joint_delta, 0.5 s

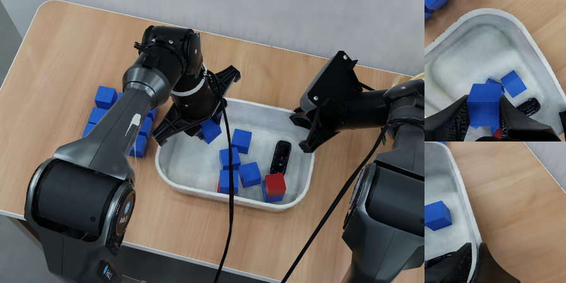R joints -10 111 -68 52 60 -105, 379 -51 68, 15 66 -73, 94 -33 -11, 10. L joints -7 91 -66 -11 67 -57, 297 95 115, 5 -18 -98, 83 -54 14, 30. Camera -115 -28 959, 41 11 -90, 26 -97 0

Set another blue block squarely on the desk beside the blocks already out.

R500500500500500500495 L610436555568506826470
